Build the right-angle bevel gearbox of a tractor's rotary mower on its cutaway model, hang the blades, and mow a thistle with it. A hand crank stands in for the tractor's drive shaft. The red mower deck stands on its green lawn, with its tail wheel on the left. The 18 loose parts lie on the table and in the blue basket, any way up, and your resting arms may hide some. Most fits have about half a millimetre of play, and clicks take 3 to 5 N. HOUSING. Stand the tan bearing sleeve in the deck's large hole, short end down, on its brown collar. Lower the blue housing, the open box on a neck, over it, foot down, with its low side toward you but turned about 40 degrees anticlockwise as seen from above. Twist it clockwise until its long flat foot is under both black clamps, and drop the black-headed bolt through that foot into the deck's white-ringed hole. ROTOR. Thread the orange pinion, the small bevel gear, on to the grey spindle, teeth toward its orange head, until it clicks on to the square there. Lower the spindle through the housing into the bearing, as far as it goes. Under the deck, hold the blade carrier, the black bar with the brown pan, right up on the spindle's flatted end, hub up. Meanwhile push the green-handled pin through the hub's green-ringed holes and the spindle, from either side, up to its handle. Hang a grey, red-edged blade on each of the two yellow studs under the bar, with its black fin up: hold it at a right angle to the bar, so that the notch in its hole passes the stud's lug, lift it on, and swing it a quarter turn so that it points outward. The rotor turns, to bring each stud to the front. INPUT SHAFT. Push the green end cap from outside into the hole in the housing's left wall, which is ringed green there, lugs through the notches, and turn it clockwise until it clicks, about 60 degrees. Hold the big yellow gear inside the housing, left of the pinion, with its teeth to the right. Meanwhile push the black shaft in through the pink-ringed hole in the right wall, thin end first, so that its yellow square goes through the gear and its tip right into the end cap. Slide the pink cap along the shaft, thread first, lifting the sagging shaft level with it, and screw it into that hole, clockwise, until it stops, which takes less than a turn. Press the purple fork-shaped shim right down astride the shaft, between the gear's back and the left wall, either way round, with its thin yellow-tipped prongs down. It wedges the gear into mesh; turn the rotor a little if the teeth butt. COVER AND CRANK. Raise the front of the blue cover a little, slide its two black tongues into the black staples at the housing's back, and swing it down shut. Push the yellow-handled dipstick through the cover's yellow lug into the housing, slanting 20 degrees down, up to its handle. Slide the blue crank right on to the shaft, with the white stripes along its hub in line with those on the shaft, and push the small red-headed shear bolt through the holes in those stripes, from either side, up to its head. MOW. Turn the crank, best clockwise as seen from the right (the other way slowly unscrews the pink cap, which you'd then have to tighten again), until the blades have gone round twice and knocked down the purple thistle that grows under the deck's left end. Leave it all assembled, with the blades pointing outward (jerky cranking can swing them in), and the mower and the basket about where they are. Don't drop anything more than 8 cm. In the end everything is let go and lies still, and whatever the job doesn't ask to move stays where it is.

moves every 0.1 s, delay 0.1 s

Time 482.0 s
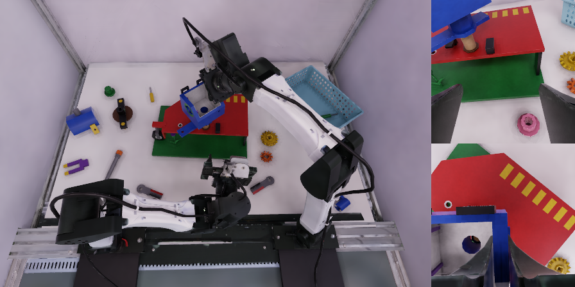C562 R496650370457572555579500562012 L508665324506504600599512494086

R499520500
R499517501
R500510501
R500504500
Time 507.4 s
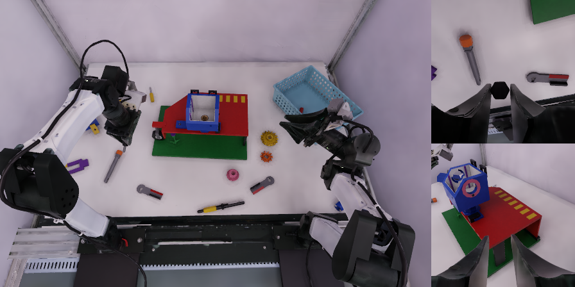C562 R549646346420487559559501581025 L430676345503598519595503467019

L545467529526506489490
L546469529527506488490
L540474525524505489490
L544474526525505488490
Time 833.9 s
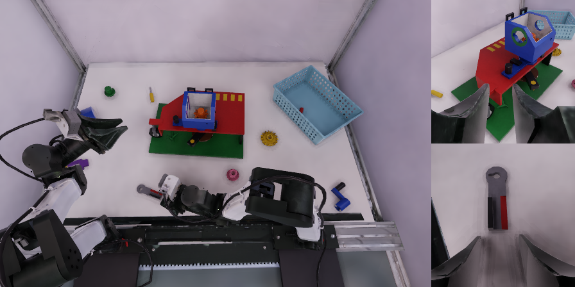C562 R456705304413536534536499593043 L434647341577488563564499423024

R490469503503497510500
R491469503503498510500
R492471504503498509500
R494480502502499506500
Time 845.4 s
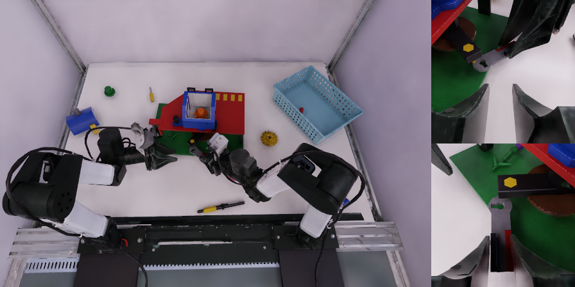C562 R488696340424526559561500579023 L467687336597512523524490403024

R501511504497499496490
R501510502497499496490
R500507505497499496490
R501507504497499497490
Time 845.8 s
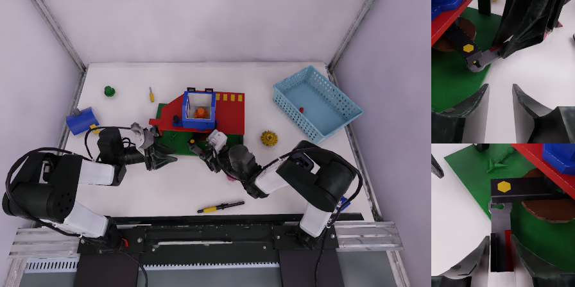C562 R488696343424527559561499580023 L467687336597512523524490403024

R501504502497499497490
R502503500497499497490
R501503498497499497490
R501502498498500497490
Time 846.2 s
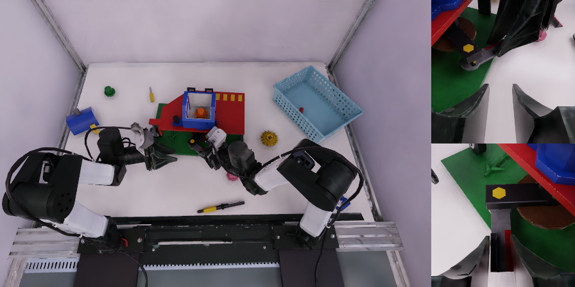C562 R488696344424528558560499580023 L467687336597512523524490403024

R501501498
R501500498
R501499498
R501499498
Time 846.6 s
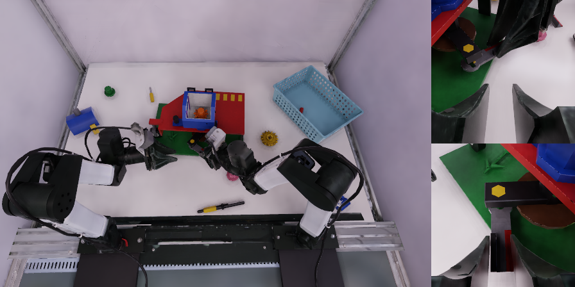C562 R488697344424530558560499580023 L467687336597512523524490403024

R501498499
R501496500
R501497500
hold
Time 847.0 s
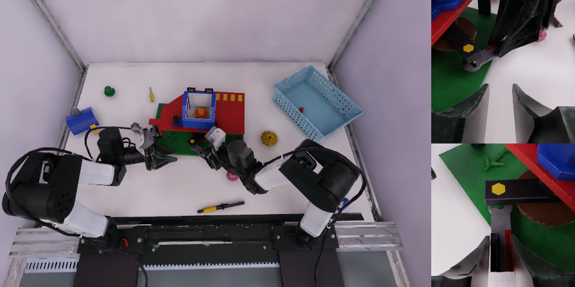C562 R488697344424531557560499580023 L467687336597512523524490403024

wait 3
R500497500
R499494500500499500490
R499494500
R499494500
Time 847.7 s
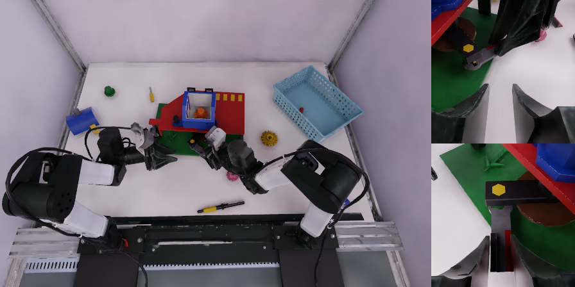C562 R488696344424531557560499580023 L467687336597512523524490403024

R498497500
hold
hold
hold
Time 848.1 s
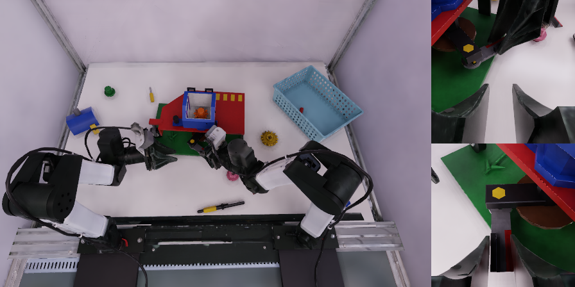C562 R488695344424531557560499580023 L467687336597512523524490403024

hold
R499496499
R499493499
R499490499
R499487499500498501490
R499491499
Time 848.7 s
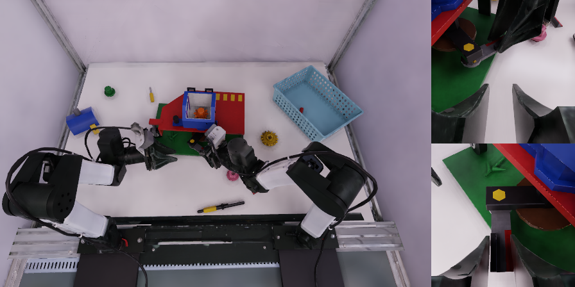C562 R488694343424532557560499580023 L467687336597512523524490403024

R499491501
R498494501
hold
hold
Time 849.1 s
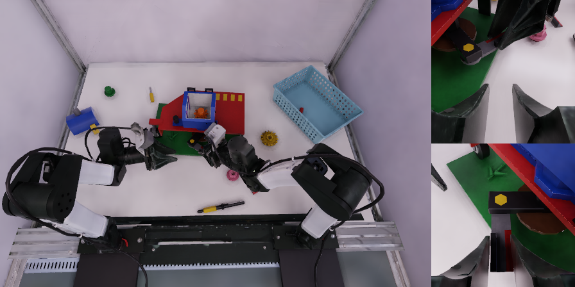C562 R488692344423530556559499581023 L467687336597512523524490403024

hold
R500499500499500501490
R500497500498501502490
R500497500498501502490
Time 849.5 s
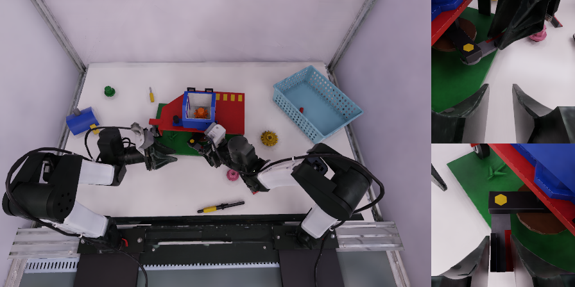C562 R488692344423530556559499581023 L467687336597512523524490403024

R500497500498501502490
R499498500
R499498500
R499498500
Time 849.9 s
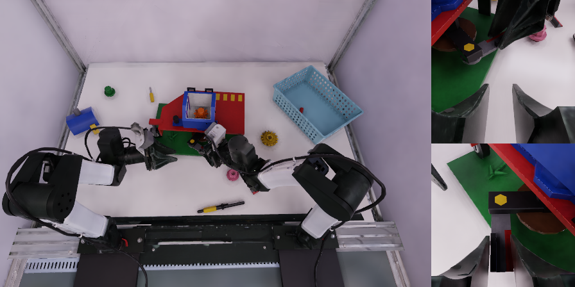C562 R488692344423531556559500581023 L467687336597512523524490403024

R499498500
R499498500
R500498501
hold
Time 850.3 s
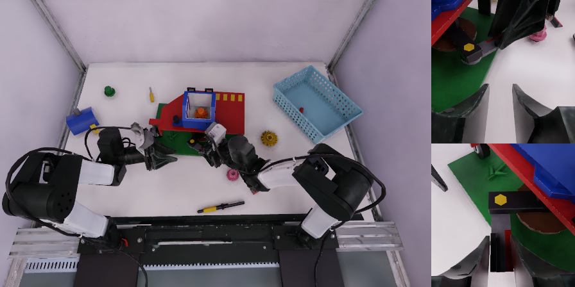C562 R488691343423531556559501581023 L467687336597512523524490403024

hold
R502499500502501500490
R504500500503502500490
R507501496506502498490
R509502492508501498490
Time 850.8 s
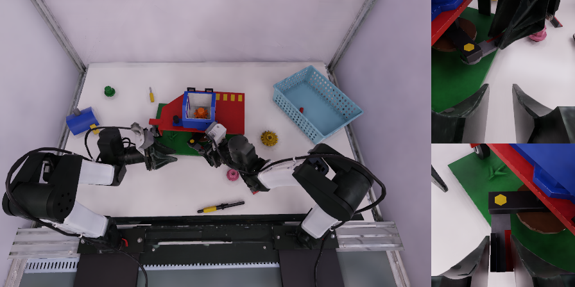C562 R488691344423531556559502580023 L467687336597512523524490403024

R516502492508503498490
R521501494508504498490
R522501494506503498490
R522500494505502499490
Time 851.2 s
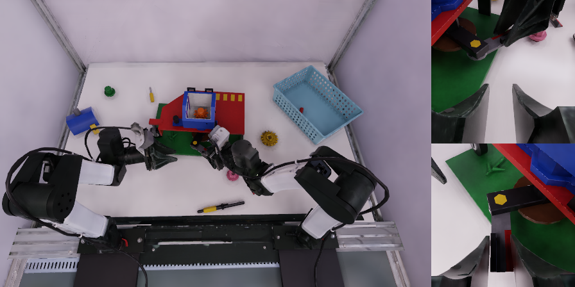C562 R491692341424529559561499579023 L467687336597512523524490403024

R521500494504501499490
R520500495504500500490
R520500498503500500490
R520500499503501500490
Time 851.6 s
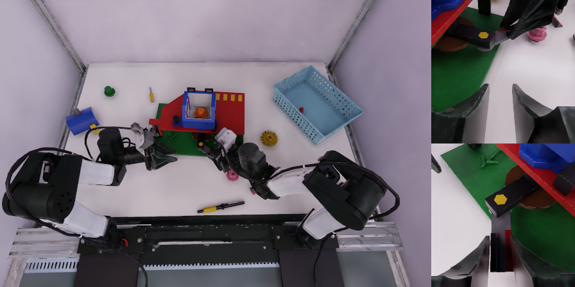C562 R497692340425529560562499578023 L467687336597512523524490403024

R520500501
R520500502503501500490
R518500504503501499490
R517500505503501499490
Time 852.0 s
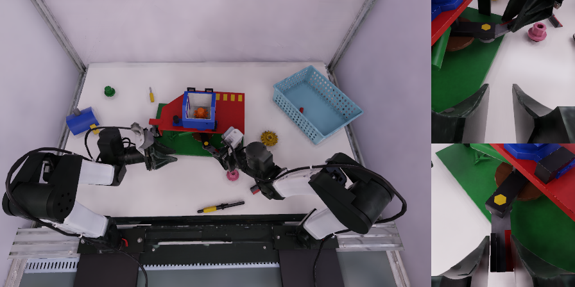C562 R501692342426529561563500577023 L467687336597512523524490403024

R513499504503501499490
R511500503503501499490
R510499504503501499490
R511499505504501500490
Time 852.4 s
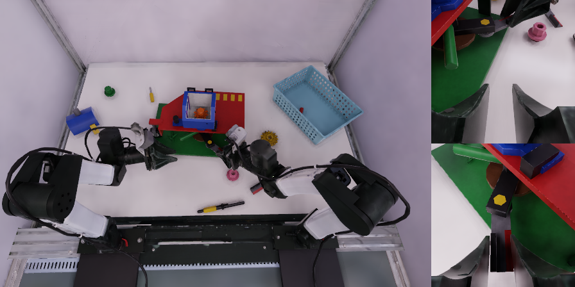C562 R503692343426530561564501577023 L467687336597512523524490403024

R512499507504502500490
R511499506504502500490
R507498504504501499490
R505498502504500499490
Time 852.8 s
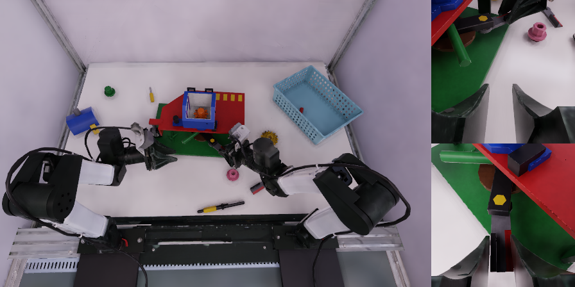C562 R506692344427530562565502576023 L467687336597512523524490403024

R504498501504500499490
R504498501504500499490
R503498501504500499490
R503498501504500500490
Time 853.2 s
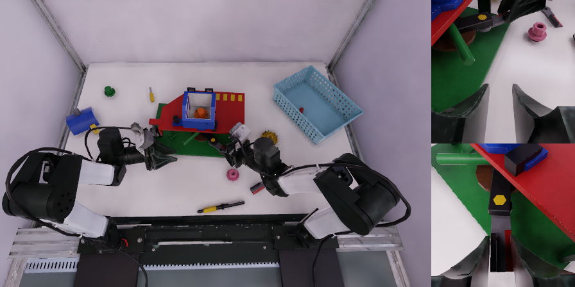C562 R506692345427530562565500576023 L467687336597512523524490403024

R502499500503500500490
hold
hold
hold
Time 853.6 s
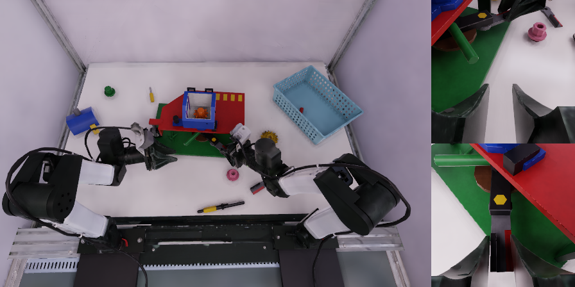C562 R507691345427529562565498576023 L467687336597512523524490403024

hold
hold
hold
hold
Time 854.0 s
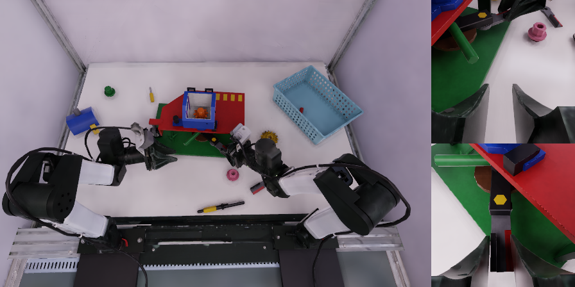C562 R507691345427528563565498576023 L467687336597512523524490403024

R499500500500500500514
R499500500500500500510
R500500500500500500509
R502507498497500499500
R503512497495500497500
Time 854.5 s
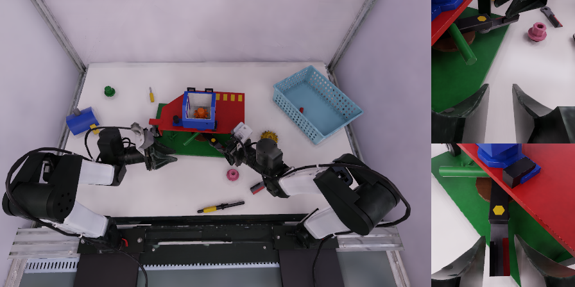C562 R506688346426523564565497576033 L467687336597512523524490403024

R502512496495500497500
R505510494495500497500
R507508492496500497500
R508504492497500498500
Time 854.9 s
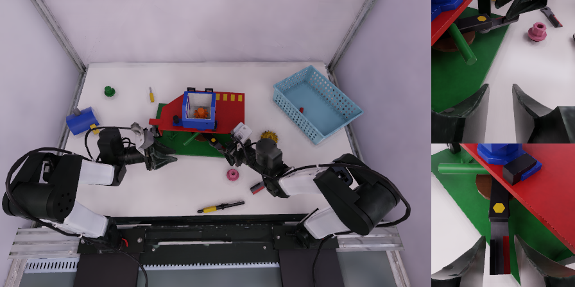C562 R506689345427526563565498576033 L467687336597512523524490403024

R511499490
R512497489
R510499490
R506502492498499498500
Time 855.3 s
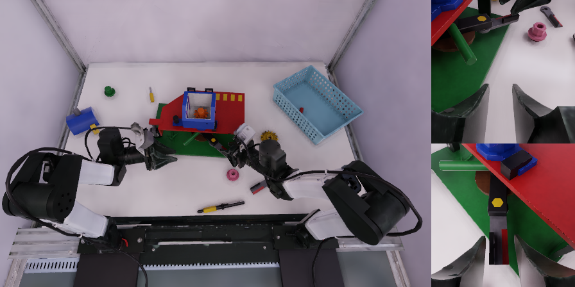C562 R509686343427524564566497575033 L467687336597512523524490403024

R503507494497499498500
R503510495496499497500
R503509495497499498500
R502508496498499498500
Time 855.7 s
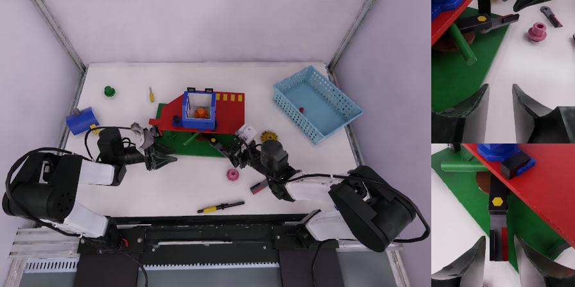C562 R510687343428526564566498575033 L467687336597512523524490403024

R502505496
R501503498
hold
hold
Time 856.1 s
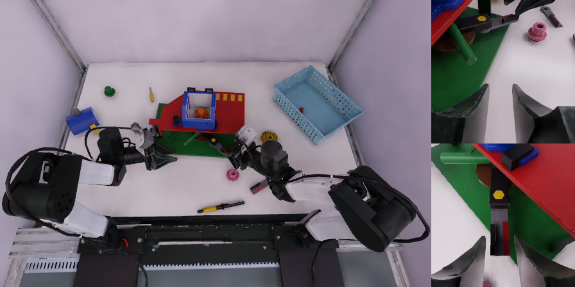C562 R510689342427528563565498576033 L467687336597512523524490403024

hold
hold
R506491494499500503500 L497496508501493503500
R513484489497501505500 L493491516502486506500
R516470492498500508500 L490489519502482508500
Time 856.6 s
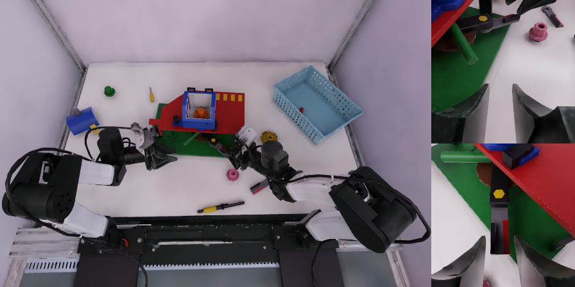C562 R512687341427527563565498576033 L466686337595513527528491404024

R513461498499499511500 L489491518502481509500
R510462503498498512500 L489498515499482509500
R504476502496497509500 L492505511497486507500
R503469504499496511500 L491504513497485507477
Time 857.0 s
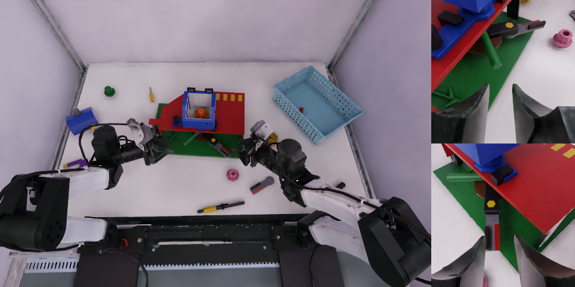C562 R518676341426518565566503575033 L463681342589517543544498410024

R504459506502495513500 L491501516498484507477
R507452508504495514500 L491497517499484507485
R512447510506494515500 L503500521499487506500
R514448509507492516500 L515506525499491504500
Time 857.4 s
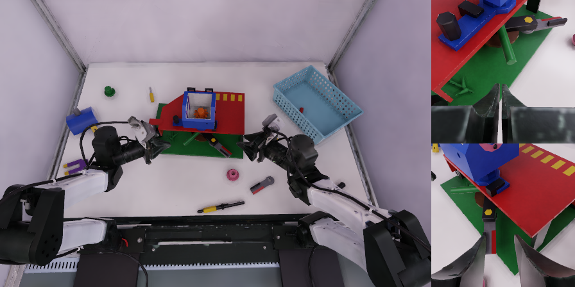C562 R522668344424509564565509576033 L461682345581523554555500417000

R512457507506492513500 L519507524499494502500
R515456507508491512500 L519509524499495501500
R517454508510489511500 L518503524502496500500
R516459507510490509500 L517496524504497499500
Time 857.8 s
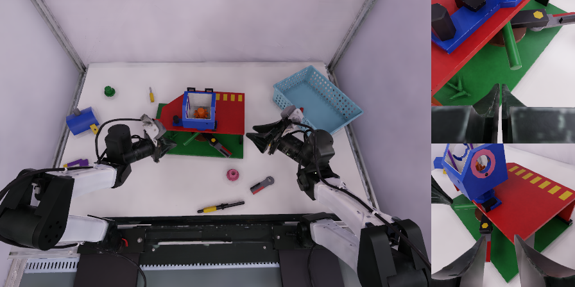C562 R529659346421498561561513578033 L467688348579530554557497418000

R521462506511490507500 L517495522504498499500
R519465501512489505500 L515495518504498499500
R518468500511490503500 L513494516504498499500
R518473500510492501500 L510493513504499498500
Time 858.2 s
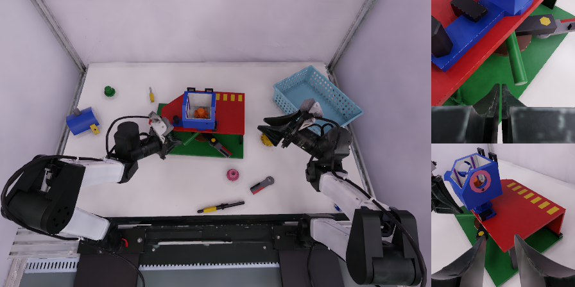C562 R538653349419489557556510582033 L471690351578530555558498418000

R514477497508492499500 L506491512504499498500
R513481498507493499500 L505490511504499498500
R512485500505494499500 L505490510504499498500
R507488501503496499500 L505491510503499498500
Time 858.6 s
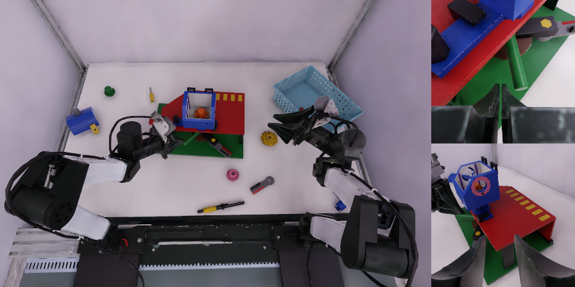C562 R543649348416486552552504585033 L471690352578530555558498419000

R505490501502496499500 L505491509503499498500
R506490502502497499500 L504492508503499499500
R509491503 L503495504
R510492504501499499500 L501498502
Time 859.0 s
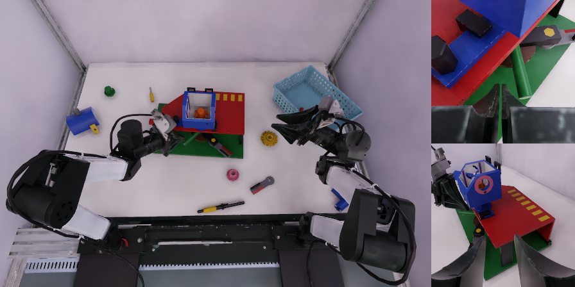C562 R545648347414487549549501587033 L472688354578527557559500419000

R510494504
R507493504
R505493505
R502494506
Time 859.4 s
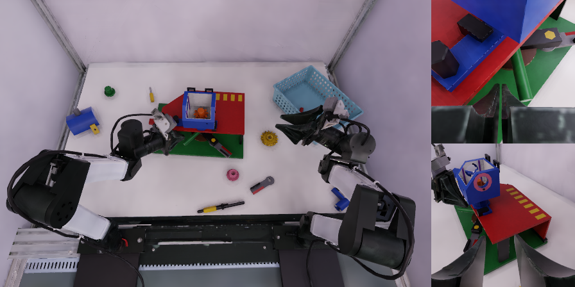C562 R547648346413488548549499587033 L472688354578527557559500419000

R502494507
R502494507
R502494508
R502495507
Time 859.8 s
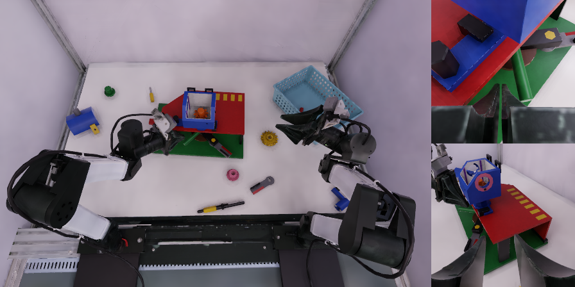C562 R547647346413487547548498588033 L472688354578527557559500419000

R502498505
R501500503
hold
hold
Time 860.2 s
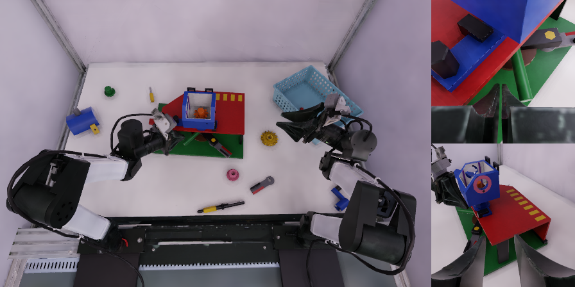C562 R547647347413487547548500588033 L472688354578527557559500419000

R501499502
hold
hold
hold
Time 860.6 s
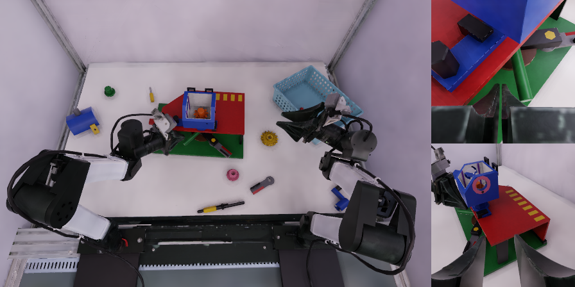C562 R547646348413487548549500587033 L472688354578527557559500419000

hold
hold
L502502493499495500500
L503504486499489500500
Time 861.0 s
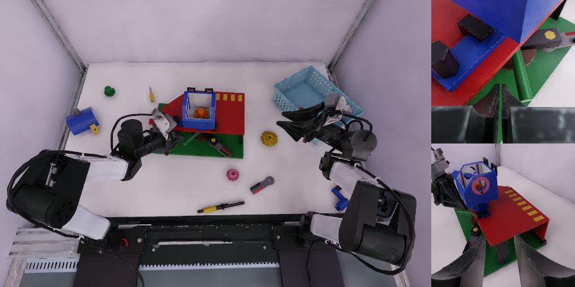C562 R547646348414487549549501587033 L472688355577527557560500420000

L507504480498481500500
L507502477499474499500
L508494485501469499500
L507491493503465498500
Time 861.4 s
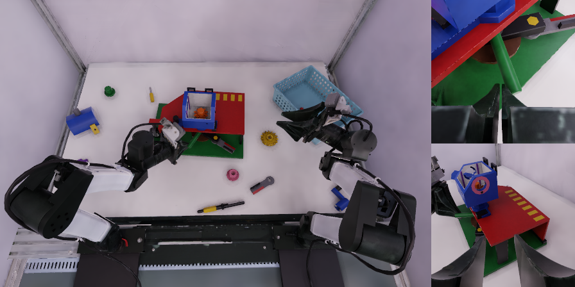C562 R547646348414487549549501587033 L479691346568532566569500428000

L506493497502462498500
L505494498502461498500
L507493502503460497500
L509495506502460498500
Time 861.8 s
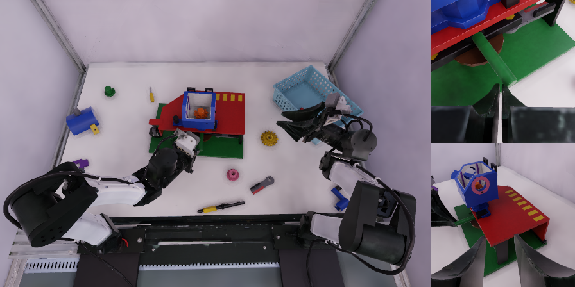C562 R547646348414487549549501587033 L488689342549530582585502448000

L508498509502459498500
L507499510501459499500
L506501511501460499500
L504503511501462500500
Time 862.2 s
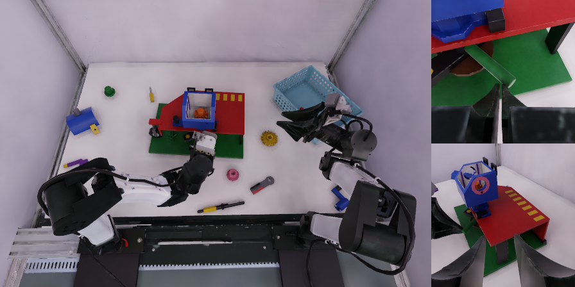C562 R547646348414487549549501587033 L498687344522528594597500477000

L495505508500470502500
L491508507500473503500
L488508506500476504500
L492507506500478504500
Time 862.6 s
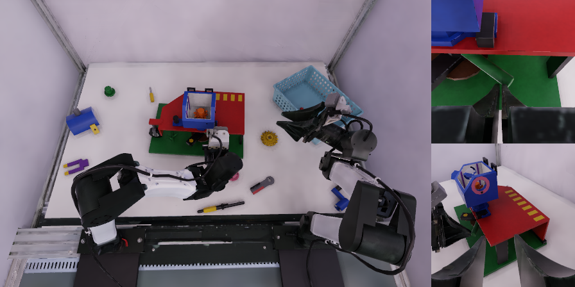C562 R547646348414487549549501587033 L502687348499527596600497502000

L492507503500482505500
L489507501500484506500
L487506501500486506500
L488505502500486506500
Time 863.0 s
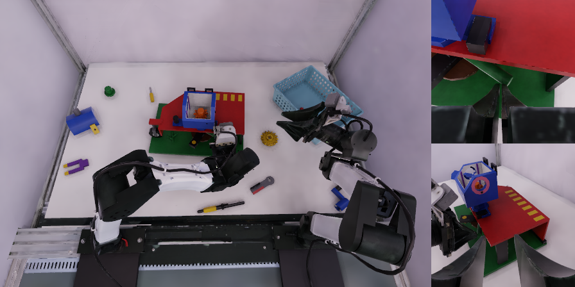C562 R547646348414487549549501587033 L505688350487529595599496515000

L489504502501487506500
L489504503501487507500
L486504502501489507500
L483503500501491508500
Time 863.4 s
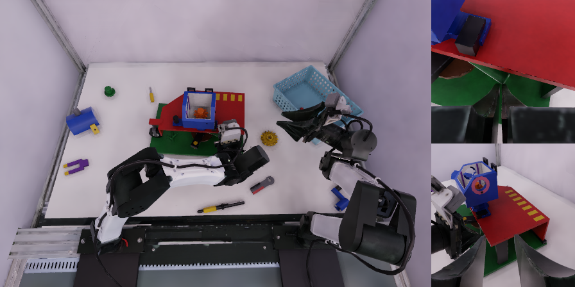C562 R547646348414487549549501587033 L508689352479530593597495524000

L481501498502494508500
L482499498503495507500
L485498500503496507500
L485498500503496506500
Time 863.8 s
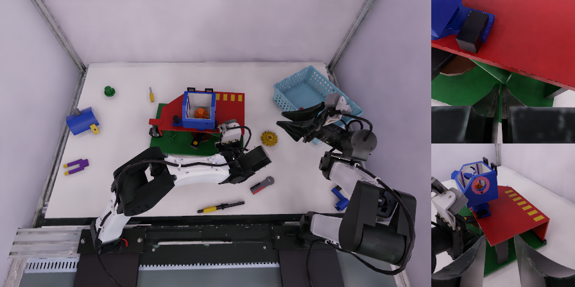C562 R547646348414487549549501587033 L506690352476530592596497527000

L488498500502497506500
L491499500502498504500
L495500500501499503500
L498501500
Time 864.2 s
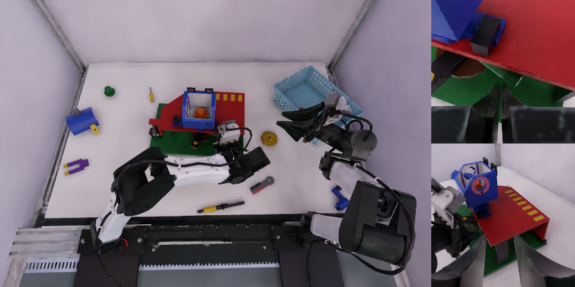C562 R547646348414487549549501587033 L503689352472527592596501529000

L499502499
L500503499
L500503500
L500502500
